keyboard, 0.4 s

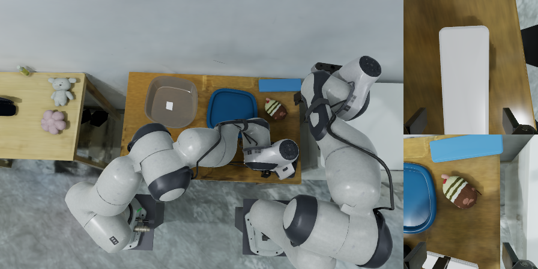R 408 1106 353, -14 99 0, 99 14 -7, 88. L 283 1323 159, -2 100 0, -26 -1 -97, 88. Camera 1358, 0 98 21, 100 0 0

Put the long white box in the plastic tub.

L> f9 q1 x13
